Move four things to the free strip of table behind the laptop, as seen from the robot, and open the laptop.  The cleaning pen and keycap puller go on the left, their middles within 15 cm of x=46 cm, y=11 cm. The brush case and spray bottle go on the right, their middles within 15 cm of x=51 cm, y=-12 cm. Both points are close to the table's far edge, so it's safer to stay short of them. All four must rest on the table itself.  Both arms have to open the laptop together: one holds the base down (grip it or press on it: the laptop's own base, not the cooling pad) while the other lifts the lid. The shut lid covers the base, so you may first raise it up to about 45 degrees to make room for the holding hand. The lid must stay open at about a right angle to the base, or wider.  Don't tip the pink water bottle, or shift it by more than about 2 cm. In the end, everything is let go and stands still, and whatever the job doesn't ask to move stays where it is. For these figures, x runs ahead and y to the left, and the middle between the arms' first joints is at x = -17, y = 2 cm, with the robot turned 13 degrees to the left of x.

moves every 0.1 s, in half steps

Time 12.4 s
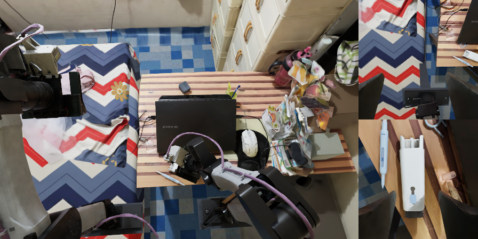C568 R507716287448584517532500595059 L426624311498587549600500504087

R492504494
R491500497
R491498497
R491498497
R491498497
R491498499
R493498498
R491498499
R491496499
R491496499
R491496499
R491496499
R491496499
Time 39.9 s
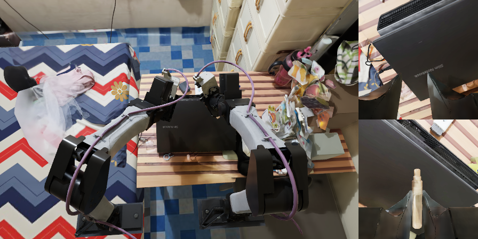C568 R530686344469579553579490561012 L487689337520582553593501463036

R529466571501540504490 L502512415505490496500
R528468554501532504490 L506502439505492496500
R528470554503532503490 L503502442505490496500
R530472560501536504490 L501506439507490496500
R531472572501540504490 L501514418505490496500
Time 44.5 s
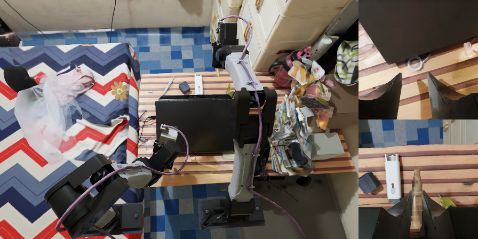C568 R542686394501578563600499500012 L487716301516580558596501472036

L501502502
L501508504
L499512504
L496514499
L492514496
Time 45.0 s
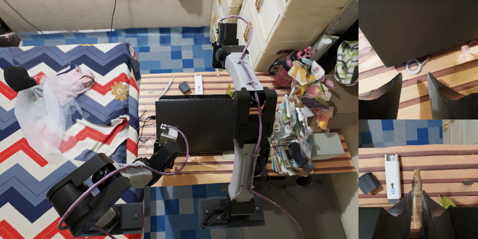C568 R542686394501578563600499499012 L487716302517579559596500472036

L493510498
L493510498
L493510498
L494510500
L496510499
L496510499
L496508499
L496508499
L496508499
L496508499
L496508499
L496508499
L496508499
R497506499 L496508499
R497518499498498501490 L496506501
R499524496496500501490 L496504501
R497524497
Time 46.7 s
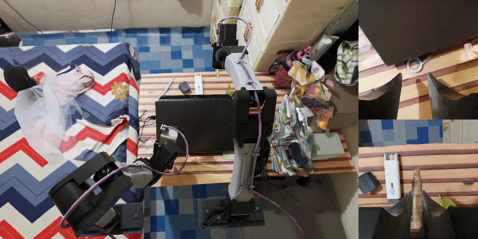C568 R542687394501578562600499499012 L487717301517579558596500472036

R497516499
R497508499
R497504499
hold
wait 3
R499504498
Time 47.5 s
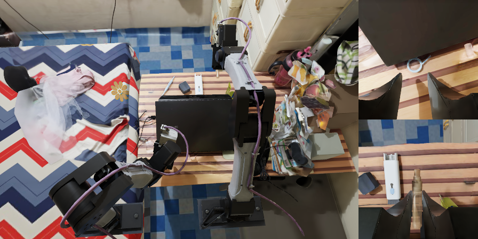C568 R542688394501578562600499499012 L487717301517579558596501472036

R499506498
R499506496
R499506496
R499506496
R499506496
R499506496
R499506496
R499506496
R499506496
R499506496
R499506496
R499536498496498501490 L503512501500504500500
R499564503492498501490 L503524503500508500500
R499588503487498500490 L499532498498510501500
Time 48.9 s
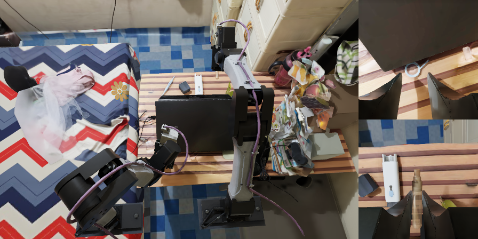C568 R542691395501578562600499499012 L488718302519578559596499470036

R499600504485500500490 L496532493497512503500
R499572511494500500490 L498524492497510503500
R500556519498500501490 L499522496497508503500
R500546525 L499522498
R500536525503500501490 L499518498
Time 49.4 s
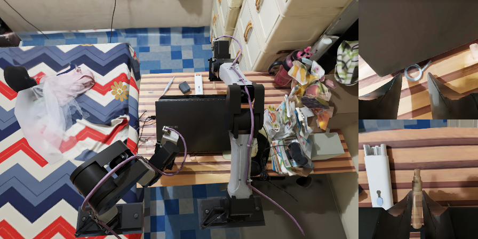C568 R542714393501585553600499499012 L487724302521579557594500466036

R500542521 L500516500
R499544523 L503512503
R499540523507500502490 L503512503
R499538517 L503510503
R500528515 L506508506
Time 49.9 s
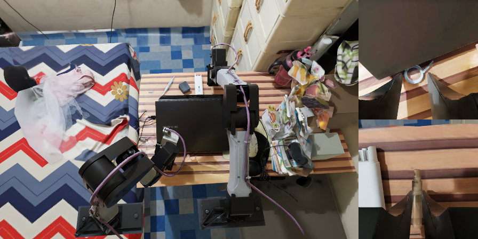C568 R542725394501584554600499499012 L487727302520580557594501465036

R501524510 L506508504
R501514508502500499518 L503508503
R502508506502500499517 L503508501
R501506504500500500515 L503508501
R501502504 L501508502
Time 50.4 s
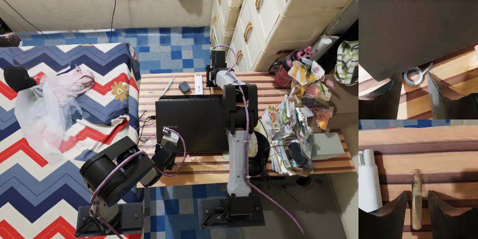C568 R542728395501584554600499499029 L487727302521579557594500465036

R501502504 L503508501
R501500504 L503508501
R501500504 L503508501500500500464
R501500504 L503508501500500500464
R501502504 L497508499499500503475
R501500504 L497508497497500503475
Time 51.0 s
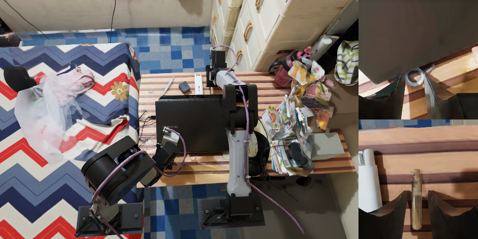C568 R542728395501584554600499499029 L488727303522578558594499465026

R501500504 L497508497497500503475
R503470501 L497508497
R501442497 L497508497
R501424497 L497508497
R502396499 L496500487
R501366508511500501500 L496490476
R500344515515500500500 L497482465
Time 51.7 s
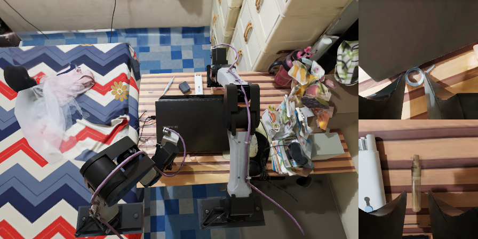C568 R542721391501587549600499499029 L487727301521580556594500465026

R501364516515500501500 L497480472
R502368512507514502500 L504442486
R502368506498526501500 L506404498505496496490
R505354509498540501500 L511376534512498492490
R511346515504548499500 L516370568515498489490
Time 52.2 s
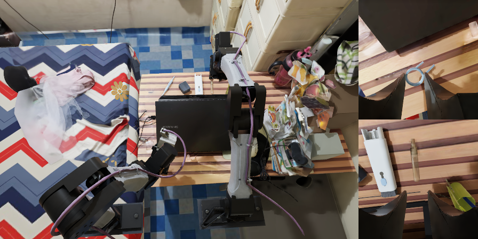C568 R543702387505592540599500487029 L484715297518583553594502465026

R511376501504546499500 L517392591515500489490
R511410488502544499500 L515410598515504489490
R511434475496540501500 L512428591510508493490
R512438473498538501493 L509432587509508495490
R516444472501538502493 L512432591509510495490
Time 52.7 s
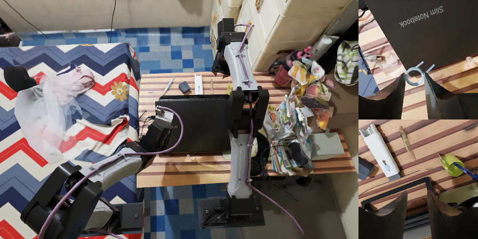C568 R544690382513594530593499463025 L483701314519579558595501467026

R521450460499538503495 L510438589507508496490
R523446453499536503500 L507444586505508496490
R527440447499538503500 L506444584507508496490
R532436448501538502500 L507440586507510496490
R535440447501540504492 L505442587507508496490
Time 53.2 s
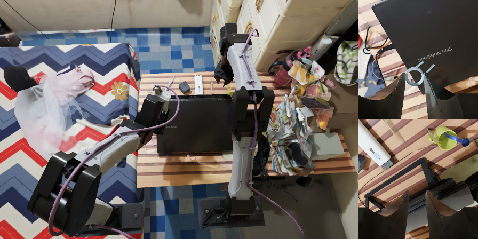C568 R546690372515597519584498447023 L481694329520579558594501466026

R532446443499538504492 L504442591507508496490
R530450442499538504500 L503444589508508498490
R528452443500536506500 L504450591508508498490
R526454443501536508500 L502454592507508496490
R526454443499536509500 L500458592507508496490
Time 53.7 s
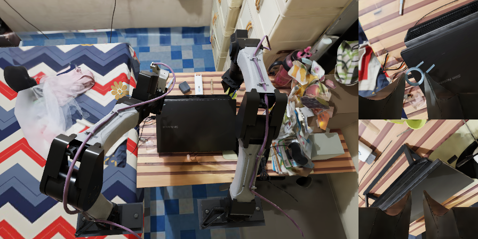C568 R552688359514599508569496427015 L479686348522577559594501465026

R526458443499536511494 L496464594507506496490
R524462444501536510494 L499468595507506496490
R524462444501536510500 L497474595505506496490
R525462448502536512500 L497480595505508496490
R526466450504536511500 L497482595508508498490
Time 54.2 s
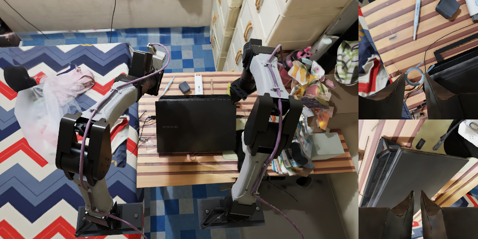C568 R556687348509600500553495415008 L476685364523577560593500464026

R525468448502534512500 L498484593508506498490
R525472448504534511500 L500490592507506496490
R528474451504534513500 L503494594505506496490
R527474454506534513500 L502498590505506496490
R533478447507538515492 L503502587506504498490
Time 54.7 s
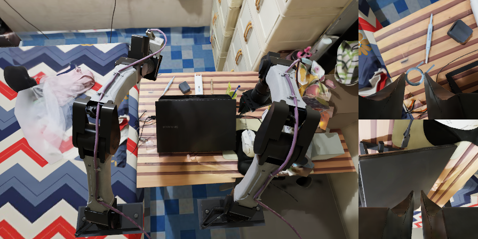C568 R563688335498600494530495405005 L474688384524576561593500463026

R537480438505542517492 L505504587506504498490
R526476458506532511500 L507498561505504496490
R526480458508532512500 L507490534505504496490
R528484451509536514500 L507482515
R520482458506528513500 L511476513506504498490
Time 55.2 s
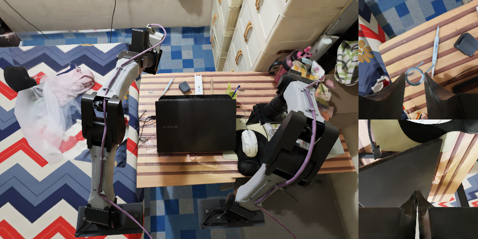C568 R568689325487599494508495400000 L474691392525576561593500462026

R528488457508532512500 L510480511
R529496453509536514500 L509484510
R519492462507528510500 L509484508
R523506465509530510500 L509484508
R523520467512534511500 L509486508
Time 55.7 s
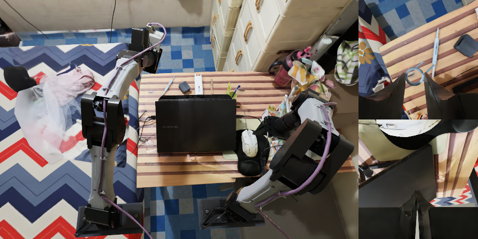C568 R575693316479598498487495401000 L474690393525575561592500462026

R514510470508526512500 L508488506
R510516478507522510500 L508488506
R508524491510518505500 L508490506
R501530489506516506500 L508490506
R502526487502514508500 L508490506
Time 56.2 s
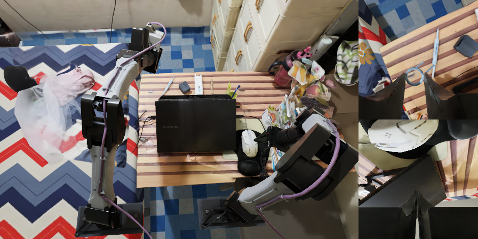C568 R578700311473596507470498405000 L474689393525575562592501462026

R499524492502510506500 L508492504
R498524494501506504500 L508492504
R496520495 L508494504
R498518494 L508492504
R498516494 L508492504
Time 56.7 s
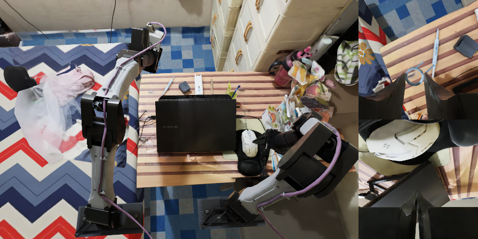C568 R578705310472596509468499405000 L474689393525575562592501462026

R498516494 L508492504
R498516494 L508494504
R498512494 L508494504
R498506494 L508494504
R500502494 L506494504
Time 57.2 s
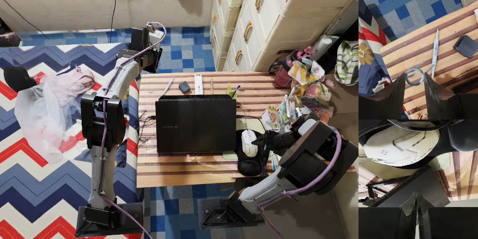C568 R577708310472596508467499405000 L474689393525575562592500461026

R501500496 L506494504
R501500496 L505494503
R499500496 L505496503
R499500496 L505496503
R499500496 L505496503
R499500496 L505496503
R499500496 L505496503
L505496503
L505498503
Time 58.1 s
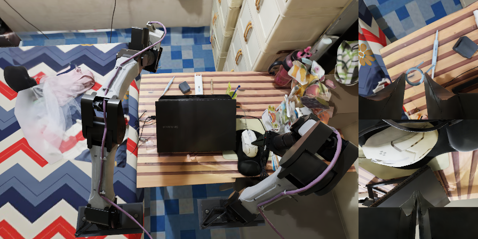C568 R577708310471595508467498406000 L474688394526574562592500461026

L504498501
hold
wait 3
L503530503496500501490
L504558505494500502490
L504586505490500503490
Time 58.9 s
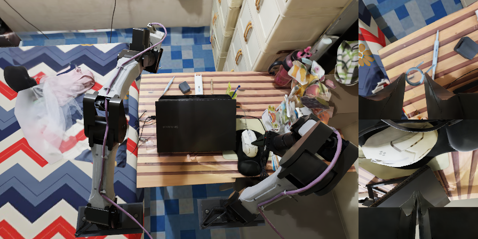C568 R577708310471595508467498406000 L474693394526576560592500461026

L504596505489500504490
L503576510493498504490
L502566512497498503490
L503562516499498503490
L504548513
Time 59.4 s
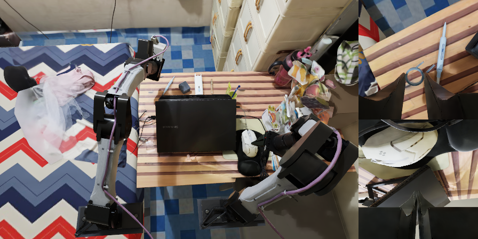C568 R577708310471595508467498406000 L474711395525580555592498461026

L502556508
L502560508
L501562504
L501566496
L499556492
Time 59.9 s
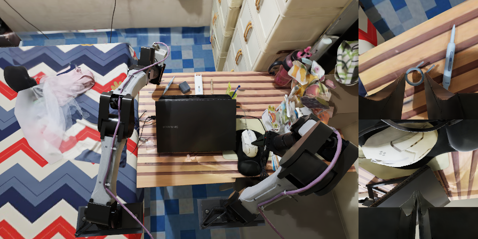C568 R577708310471595508467498406000 L475722397525579556592499461026

L499548490
L499536490497498503516
L498528488497498503516
L498520488497498503514
L499518490
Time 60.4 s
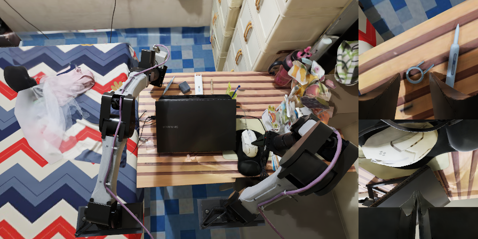C568 R577708310471595508467498406000 L475724397525579557592499461040

L498518488
L498518488
L498518488
L498518488
L498518488
L497478484
L496436480
L496384480
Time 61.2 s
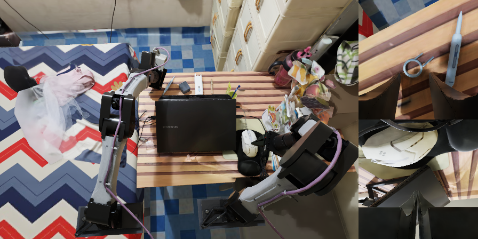C568 R577708310471595508467498406000 L474726393524583551592497461040

L496326495507498502500
L500336515515498500500
L503330516518504503500
L502332506513508508500
L508332487511520520500
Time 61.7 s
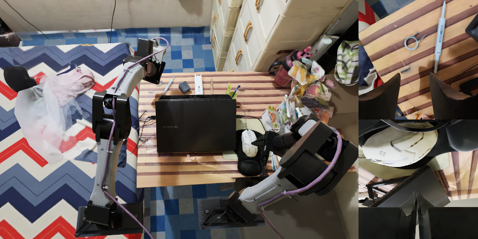C568 R577708310471595508467498406000 L472708388522587545591498460040

L514350504519518515500
L524346496523526520500
L529368474518530524511
L532382454515532529511
L532396454517528526506
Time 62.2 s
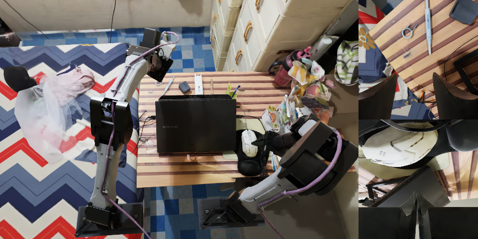C568 R577708310471595508467498406000 L477693383519588545584510446051

L529420438513528527508
L525444429509526529508
L522454432509524529505
L527452433513524527508
L528448430517524528508
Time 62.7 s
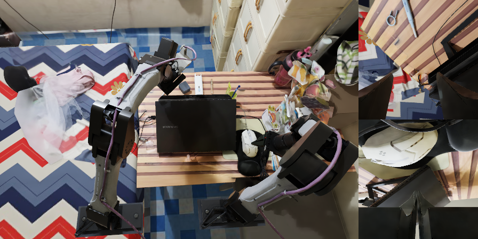C568 R577708310471595508467498406000 L485688367512590542567524430063

L526446431517522528500
L525450429517522528508
L522458430519520527508
L517464427519520527505
L514468426519520527509
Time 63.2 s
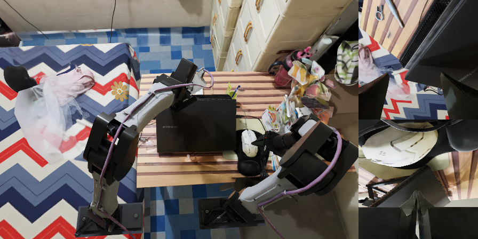C568 R577708310471595508467498406000 L493687351504589546549538422075

L514472424521520527508
L512476425523518526500
L507482424524518524506
L503488425524516524506
L501490424524516524500
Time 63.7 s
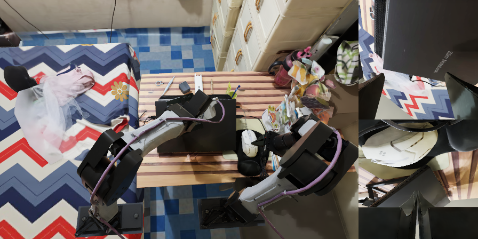C568 R577708310471595508467498406000 L498691334499584554529552420086

L496484449521510519500
L496484449522510516500
L497486446528510514500
L501494430528514516500
L499490446523510514500
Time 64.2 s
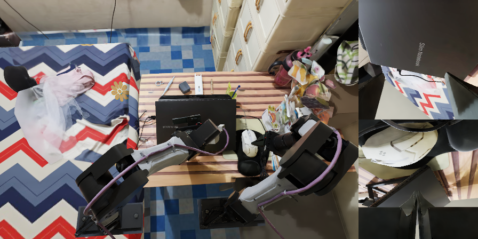C568 R577708310471595508467498406000 L500696320497578563512563423086

L496492449523508514500
L498494448526506510500
L501504432528510510500
L498498448525504507500
L492512463518498503500
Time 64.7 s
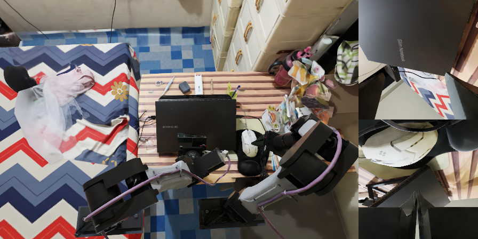C568 R577708310471595509467498406000 L502700308498571571499571429086

L493522477514492498500
L490538474508492499500
L487540473505492503500
L489526480506492500500
L491518492508492498500
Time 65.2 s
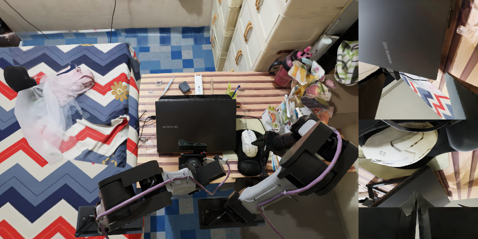C568 R577708310471595509467498406000 L503707304497568573499573432086

L491516499508494498500
L487516500506494498500
L485514499504496501500
L485512500504496501500
L486514502504496501500
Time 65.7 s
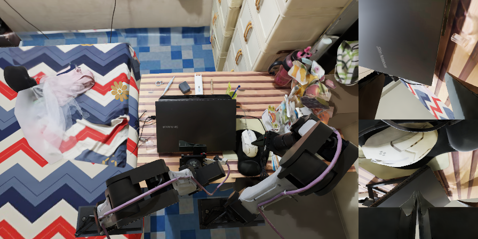C568 R577708310471595509467498406000 L504711304498568574501574432086

L484514503505496503500
L482510502503496503500
L482502502503496503500
L486496502505496503500
L486496502504496501500
L486496502504496501500
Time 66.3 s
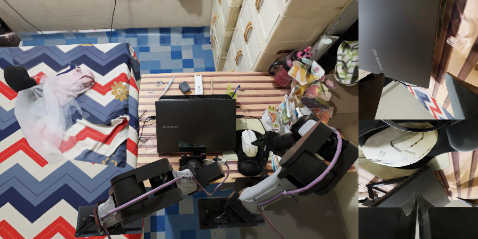C568 R577708310471595509467498406000 L504713304498568574501574432086

L486496502504496501500
L485496500505496503500
L485496500503496503500
L484496501503496503500
L484494503505496503500
L485494500505496503500
L484494501505496503500
L484494503505496503500
L484494503505496503500
L484494503505496503500
L484494501505496503500
L484494501505496503500
L488494502
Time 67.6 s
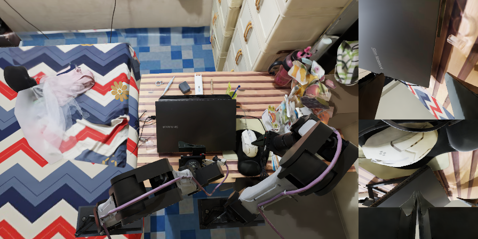C568 R577708310471595509467498406000 L503713304498567574501574433086

L490494503
L490494503
L492496502
L492496501
L492494501
L490496503
L490496503
L492496501
L491506518
L488516535
L486522540
L483522539
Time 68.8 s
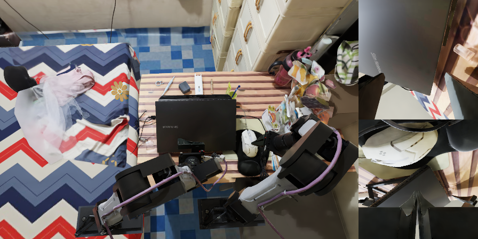C568 R577708310471595509467498406000 L503716309497566575502575434086

L493516532
L498512528
L504500524
L507490523
L511472528507498496500
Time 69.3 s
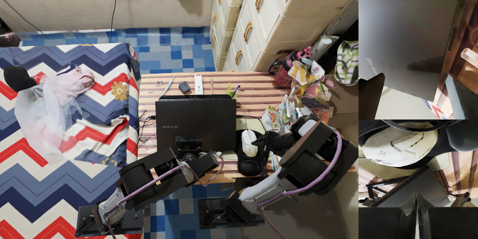C568 R577708310471595509467498406000 L500718312495566575499575434086

L513458534513496496500
L513444540522492495500
L510430545526490496500
L510434543525490494500
L509436541523490495500
L510428539525490494500
L510418539528490495500
L510410532528490495500
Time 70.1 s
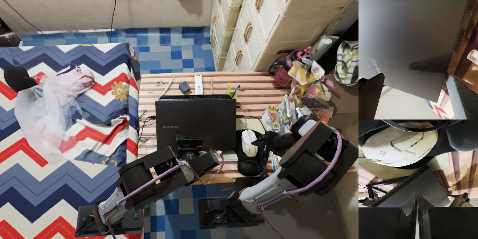C568 R577708310471595509467498406000 L500717313494565576498576435087

L511402528528490495500
L511386522532490494500
L513378515537490492500
L509366510544488492500
L508356504550488492500
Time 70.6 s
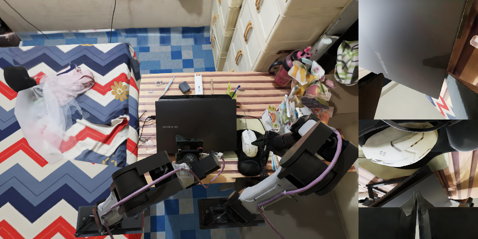C568 R577708310471595509467498406000 L500713311493564576497576436088

L506348500556488492500
L503342497558488492500
L501334497560486491500
L500356506553484489500
L496354508555484489500
